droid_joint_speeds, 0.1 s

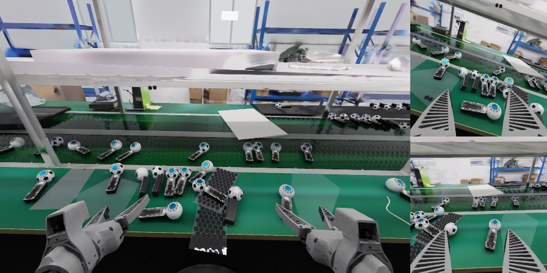R joints -143 5 8 -165 5 -24 6, 212 -260 206, 93 -1 -37, -2 -100 -2, 119. L joints 142 -17 -10 -168 -17 31 -11, 210 258 208, 92 -1 -38, 12 -95 30, 119. Base. Camera -119 24 632, 87 1 -49, 2 -100 2

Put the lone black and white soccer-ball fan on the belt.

[0.00, 0.00, 0.00, 0.00, 0.00, 0.00, 0.00, 0.01, 0.00, 0.00, 0.00, 0.00, 0.00, 0.00, 0.00, 0.01, 0.045, -0.021, 0.00]
